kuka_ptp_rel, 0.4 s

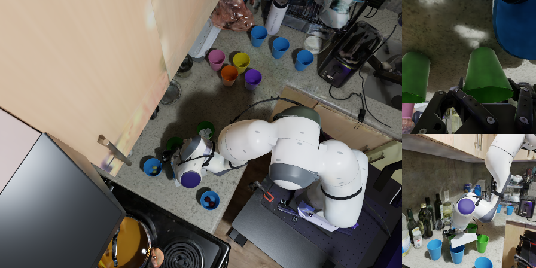R joints 19 30 2 -122 -85 151 127, 583 179 62, 50 -30 -81, 50 87 -1, 77. Camera 285 389 1424, 17 -22 -96, -79 -61 0

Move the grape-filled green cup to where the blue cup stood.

PTP_REL {A1 -0.08, A2 -0.04, A3 0.13, A4 -0.03, A5 0.05, A6 -0.10, A7 -0.07}
GRIP(38.0)
